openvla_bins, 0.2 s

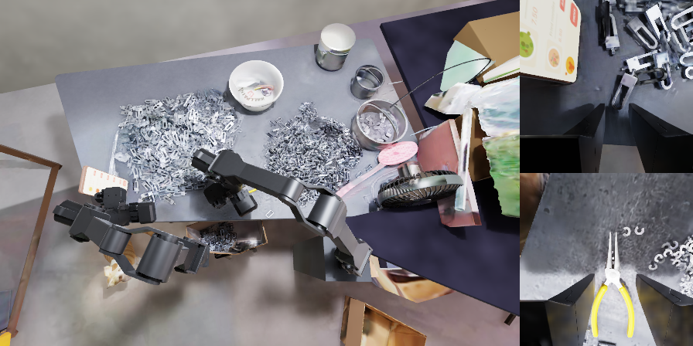R -76 59 852, 1 31 95, -52 -81 27, 35. L -400 115 830, -3 -9 100, 100 -9 2, 21. Camera 860, 1 -30 -95

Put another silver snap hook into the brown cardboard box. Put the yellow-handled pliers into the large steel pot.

130 128 130 128 127 126 87 128 127 131 132 131 136 85
